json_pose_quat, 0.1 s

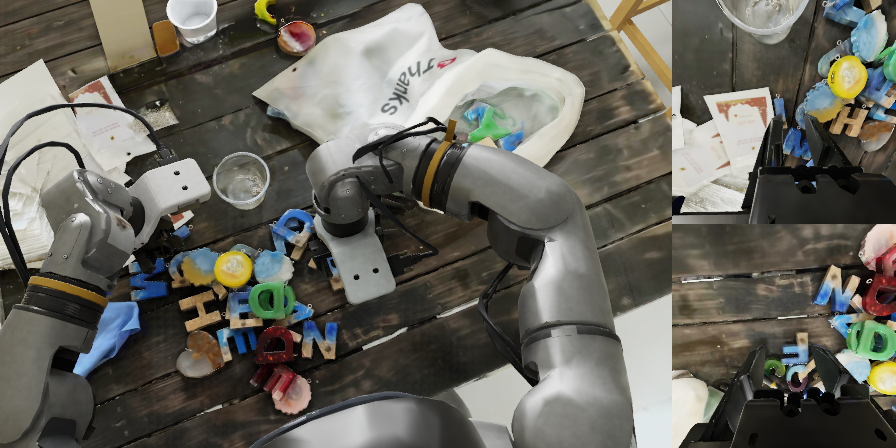R 235 -70 38, -26 1 -96, 3 100 0, 50. L 339 118 42, 2 -24 -97, -98 -20 3, 22. Camera 84 4 701, 30 -11 -95, -34 -94 0
{"right": {"position": [0.235, -0.070, 0.038], "rotation": [0.133, -0.017, -0.991, -0.002], "gripper": 0.050}, "left": {"position": [0.339, 0.118, 0.042], "rotation": [0.088, 0.771, -0.626, 0.084], "gripper": 0.022}}

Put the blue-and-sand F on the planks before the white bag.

{"right": {"position": [0.242, -0.064, 0.043], "rotation": [0.123, -0.003, -0.992, 0.001], "gripper": 0.049}, "left": {"position": [0.348, 0.115, 0.051], "rotation": [0.079, 0.764, -0.634, 0.088]}}
